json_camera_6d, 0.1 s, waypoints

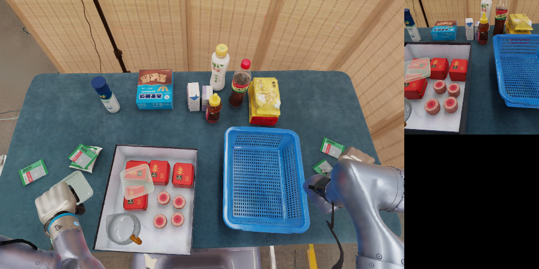R 469 119 797, -11 33 94, 70 -65 31, 71, tips -23 80 127, -36 139 136, -34 80 85, -48 80 71, -62 79 58. L -349 196 669, 9 33 94, -64 -70 31, 7, tips -9 95 107, 8 109 137, 19 78 94, 34 77 79, 51 79 68. Camera 831, 2 -42 -91
{"right": {"position": [0.469, 0.119, 0.797], "rotation": [-0.708, -0.688, 0.160, 0.698, -0.647, 0.308], "gripper": 0.071, "thumb": [-0.023, 0.080, 0.127], "index": [-0.036, 0.139, 0.136], "middle": [-0.034, 0.080, 0.085], "ring": [-0.048, 0.080, 0.071], "little": [-0.062, 0.079, 0.058]}, "left": {"position": [-0.349, 0.196, 0.669], "rotation": [-0.760, 0.632, -0.151, -0.644, -0.701, 0.306], "gripper": 0.007, "thumb": [-0.009, 0.095, 0.107], "index": [0.008, 0.109, 0.137], "middle": [0.019, 0.078, 0.094], "ring": [0.034, 0.077, 0.079], "little": [0.051, 0.079, 0.068]}}

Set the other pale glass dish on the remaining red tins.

{"right": {"position": [0.462, 0.128, 0.816], "rotation": [-0.635, -0.765, 0.107, 0.756, -0.586, 0.291], "gripper": 0.078, "thumb": [-0.023, 0.081, 0.126], "index": [-0.036, 0.138, 0.136], "middle": [-0.034, 0.080, 0.085], "ring": [-0.048, 0.080, 0.071], "little": [-0.062, 0.079, 0.058]}, "left": {"position": [-0.302, 0.177, 0.672], "rotation": [-0.831, 0.545, -0.113, -0.547, -0.763, 0.345], "gripper": 0.000, "thumb": [-0.009, 0.095, 0.108], "index": [0.008, 0.109, 0.137], "middle": [0.019, 0.078, 0.094], "ring": [0.034, 0.077, 0.079], "little": [0.051, 0.079, 0.068]}}
